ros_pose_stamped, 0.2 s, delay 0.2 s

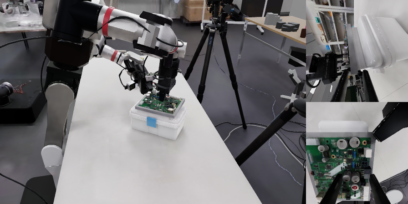R 344 -53 172, -9 7 -99, 55 84 1, 61. L 287 41 147, 20 -96 -21, -2 21 -98, 30. Camera 124 -1061 749, 14 85 -51, 99 -16 0
right_pose: {position: {x: 0.3441, y: -0.0534, z: 0.1719}, orientation: {x: -0.285, y: -0.957, z: -0.022, w: 0.051}}
right_gripper: {position: 0.0606}
left_pose: {position: {x: 0.2872, y: 0.0415, z: 0.1474}, orientation: {x: -0.073, y: 0.776, z: -0.623, w: 0.072}}
left_gripper: {position: 0.0297}

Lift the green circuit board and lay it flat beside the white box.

right_pose: {position: {x: 0.3467, y: -0.0489, z: 0.1717}, orientation: {x: -0.289, y: -0.955, z: -0.026, w: 0.052}}
right_gripper: {position: 0.0396}
left_pose: {position: {x: 0.2881, y: 0.0458, z: 0.1491}, orientation: {x: -0.072, y: 0.758, z: -0.644, w: 0.076}}
left_gripper: {position: 0.0307}
